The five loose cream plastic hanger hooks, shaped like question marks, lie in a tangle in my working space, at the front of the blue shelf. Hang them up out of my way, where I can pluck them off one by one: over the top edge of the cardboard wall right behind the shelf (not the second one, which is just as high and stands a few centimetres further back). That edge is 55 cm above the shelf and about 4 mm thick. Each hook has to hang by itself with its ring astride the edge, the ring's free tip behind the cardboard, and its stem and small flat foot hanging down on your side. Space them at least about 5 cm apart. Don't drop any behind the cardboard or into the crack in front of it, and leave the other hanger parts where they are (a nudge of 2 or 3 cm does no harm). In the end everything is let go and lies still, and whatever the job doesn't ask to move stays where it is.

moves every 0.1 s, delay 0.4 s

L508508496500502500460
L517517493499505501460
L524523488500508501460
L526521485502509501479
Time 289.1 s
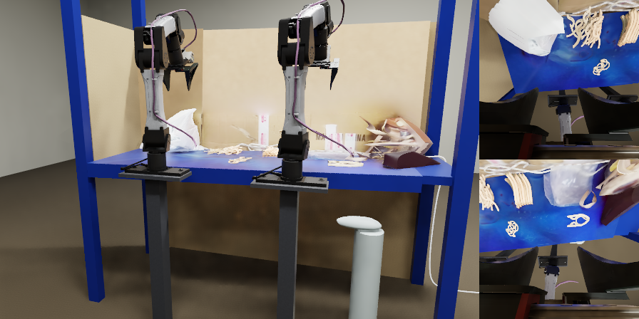C511 R571501569514589543596500470087 L439501604513591540596498474087

L526521483503509501486
L516511489503505500500
L517512488503506500500
L520515488503507500500
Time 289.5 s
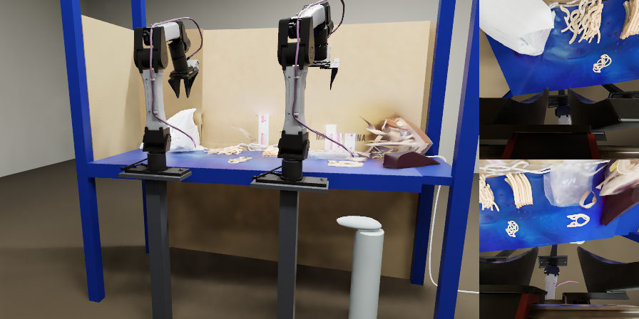C511 R571501569514589543596500470087 L444510602515593535594498467036

L527520483502510501500
L518512488502506500500
L519510489502506500500
L523511488503507500500
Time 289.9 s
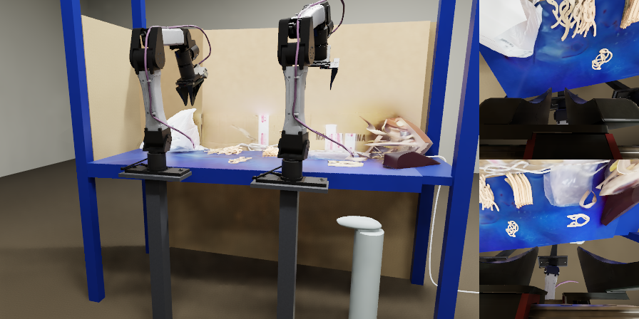C511 R571501569514589543596500470087 L451517597517593533591499458028

L530515484503509500500
L520509489502505500500
L520507490502504500500
L526509490503505499500
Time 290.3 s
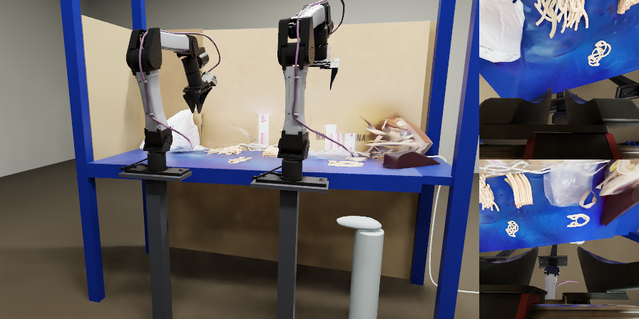C511 R571501569514589543596500470087 L459524593519594530586499449028

L533515486502507499500
L522510490501504500500
L522511492501503501500
L528514492501504501500
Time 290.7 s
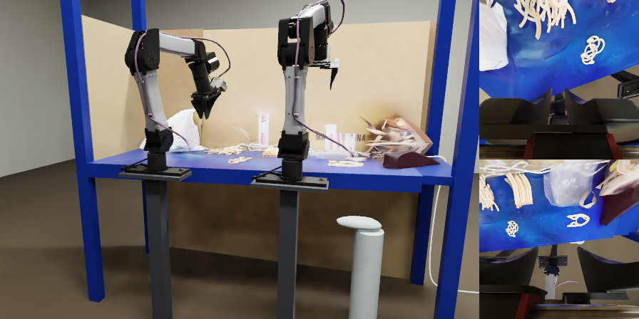C511 R571501569514589543596500470087 L468529588521594528581500441028

L535519488500506501500
L523514492500503501500
L522515493500503501500
L526517494501505500500
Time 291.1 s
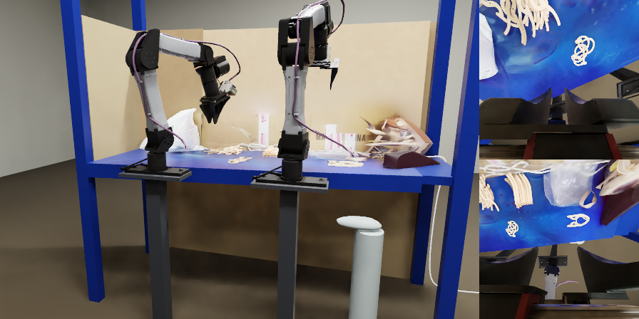C511 R571501569514589543596500470087 L478534584523594526575500433028

L533523491500507501500
L521517493500504501500
L518519496500505501500
L517520499501505500500
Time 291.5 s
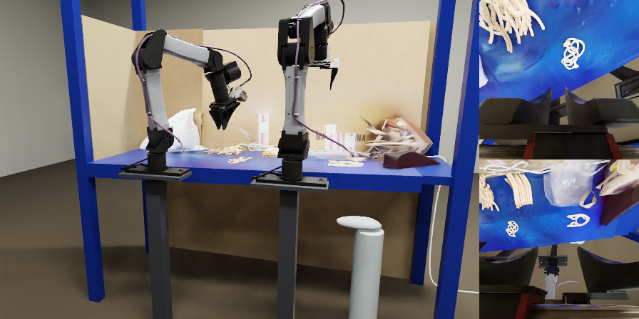C511 R571501569514589543596500470087 L486539581524594524571500429028

L517524499500507501500
L513523497499507502500
L512517498500507501500
L510513499501505500500
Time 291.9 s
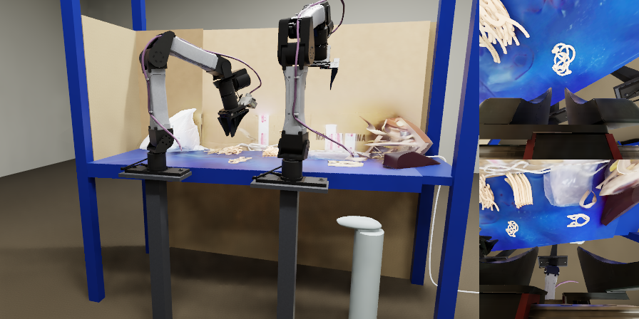C511 R571501569514589543596500470087 L494546579525594522566500425028

L507512500501504500500
L505511500501503500500
L504510500500503500500
L504509500500503500500
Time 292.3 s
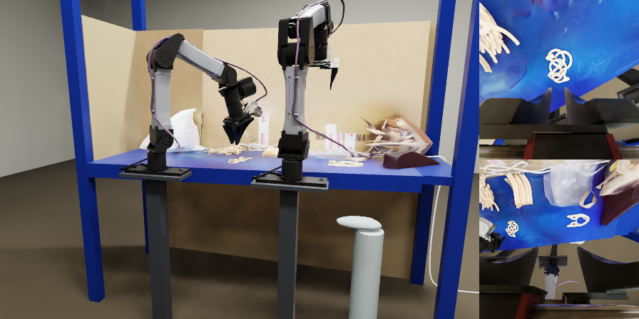C511 R571501569514589543596500470087 L497553578524595520563500422028

L505509501501503499500
L505509501
L503506500
L503504500
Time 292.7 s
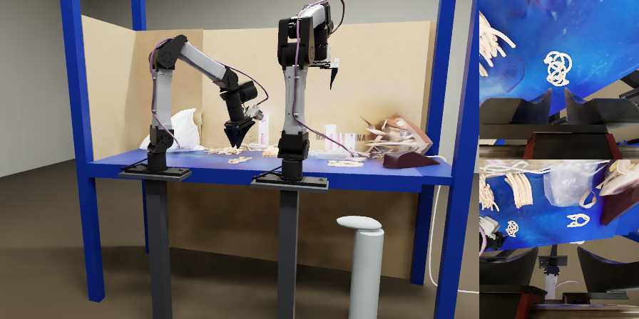C511 R571501569514589543596500470087 L498556579524595520562501422028

L503501500
L503501500
L503501500
L503501500
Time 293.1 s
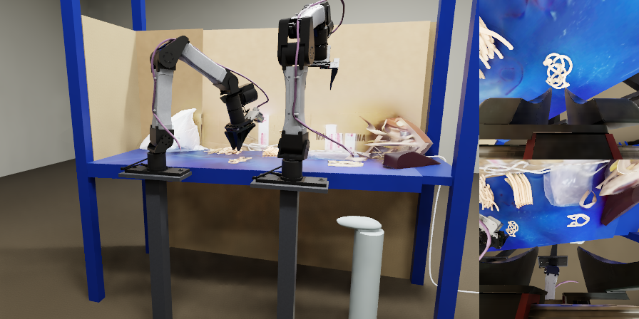C511 R571501569514589543596500470087 L499559579524595520562501422028

L503501500
L503501500
L502501499
L502501499
L501500499
L501500499
hold
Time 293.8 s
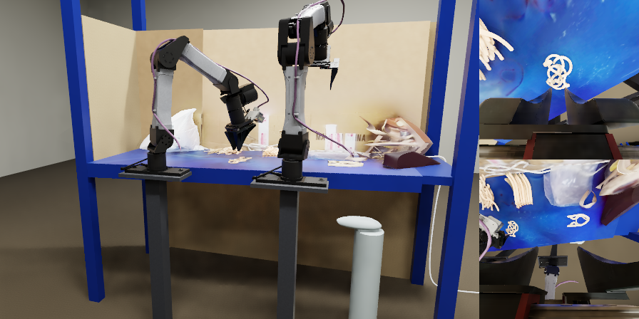C511 R571501569514589543596500470087 L499559579525595520561501421028

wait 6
L501501500499504500495
L500503500499509500495
L499505499499513500500
L499506499499515500500
L498506498499515500500
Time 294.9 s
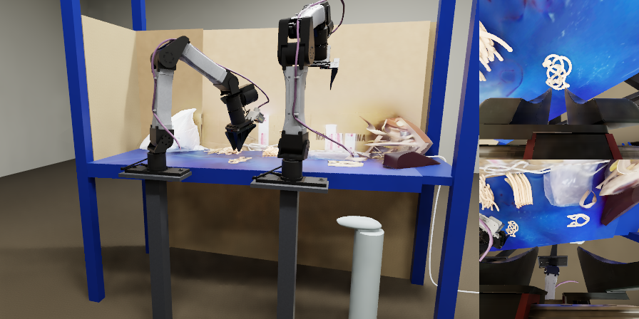C511 R571501569514589543596500470087 L499559579525595520560501420027

L499506499499516500500
L498506499499516500500
L498506500499516500500
L497507500499515500500
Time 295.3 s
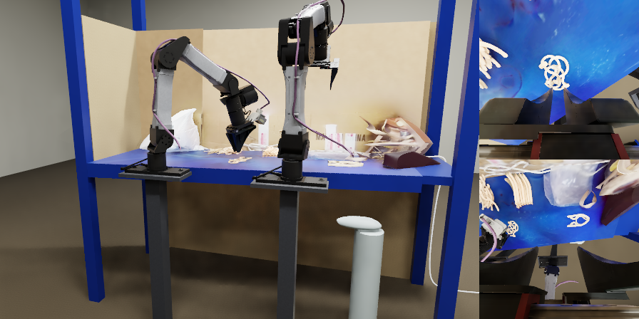C511 R571501569514589543596500470087 L499560578528595516550501413023

L498507500499515500500
L498506499499515500500
L498506499499516499500
L500507499499511499500
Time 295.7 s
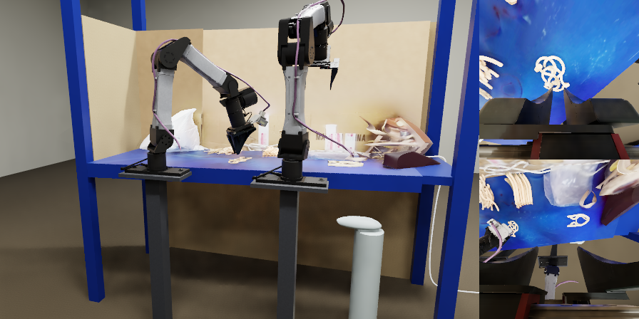C511 R571501569514589543596500470087 L499562577530595511534500406023

L502509498499506499500
L502509499
L501508499
L500506500
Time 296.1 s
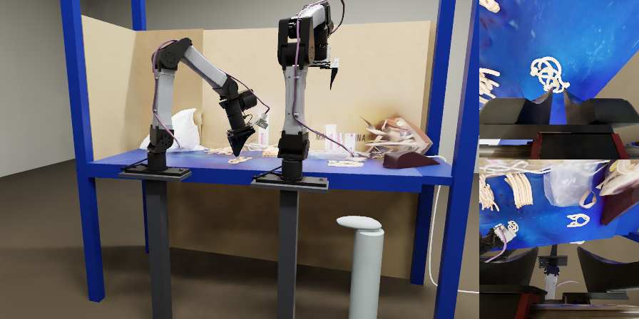C511 R571501569514589543596500470087 L499564576531595506519500402023

L500504500
L500504500
L501504500
L500505499
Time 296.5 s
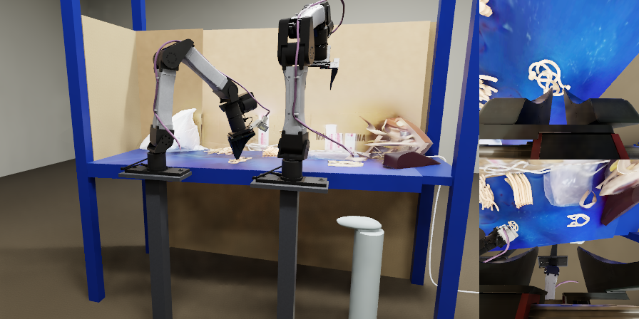C511 R571501569514589543596500470087 L500567576532595505516500401023

L500505499
L500504499
L501504499
L501503499498500500477
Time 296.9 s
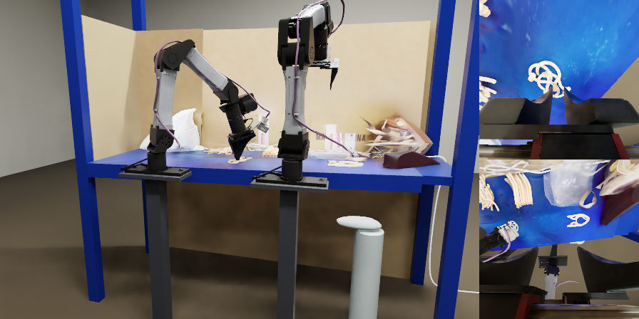C511 R571501569514589543596500470087 L500568576532595505516500401023

L500503499498500500477
L499503500499500501491
L499503500499499501494
L499503500499499501494
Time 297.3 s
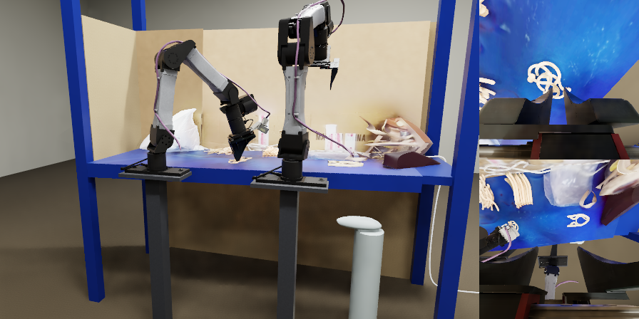C511 R571501569514589543596500470087 L500568576532595505516499401017

L499503500499499501494
L499503500
L499503500
L499503500
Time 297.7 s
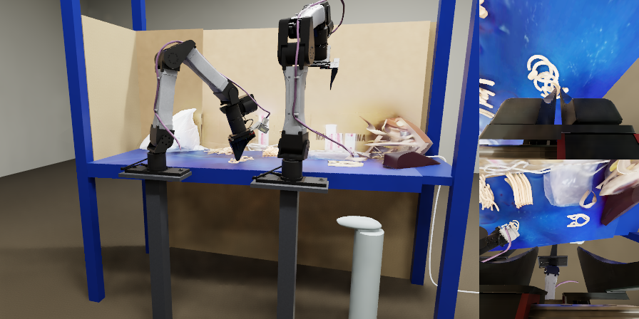C511 R571501569514589543596500470087 L500568575533594504516499401007

L499503500
L499498501
L499493501
L501483501500500501495
L505472502
L514467506502508497495
L521465508504516494495
L521471505504523494495
L520476502503527495495
L520479501502528495495
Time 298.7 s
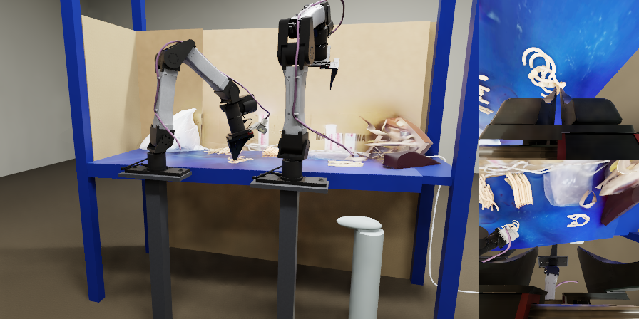C511 R571501569514589543596500470087 L498566574527596501515496401007

L522479502502529495495
L523480501502529494495
L524481501501530493495
L523483500501530493495
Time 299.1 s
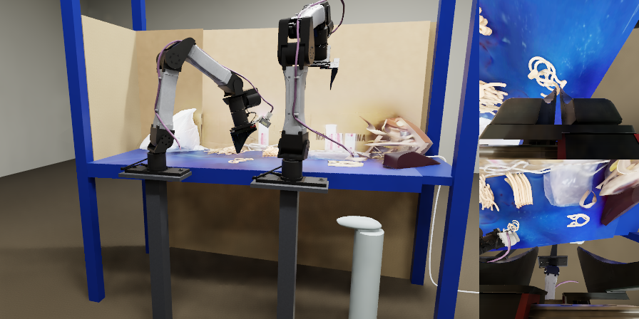C511 R571501569514589543596500470087 L501561575528596496497497400007

L524484500501530493495
L524486499501530493495
L524487500501529493495
L523489500501529493495
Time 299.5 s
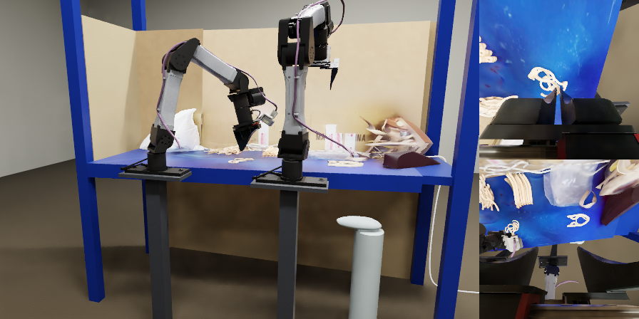C511 R571501569514589543596500470087 L505559574525596487470495405006

L523490500501529493495
L523491499501529493495
L523493499501530493495
L522494499501530493495
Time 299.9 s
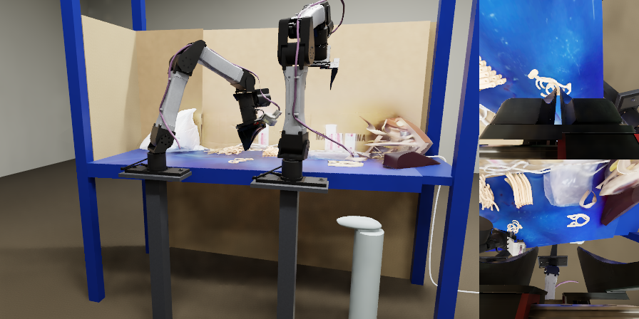C511 R571501569514589543596500470087 L509559574521595479446494416006

L521496499500529493495
L520497500500529493495
L520499500500529493495
L519501499500523493495
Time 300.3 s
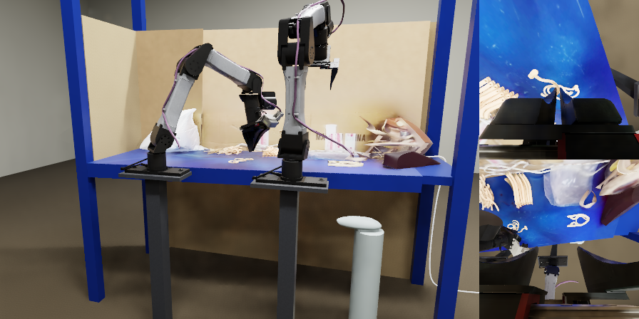C511 R571501569514589543596500470087 L513560573516595473425493434006

L518503499500516493495
L516502499500510494495
L514497500500507494495
L513496500500504494495
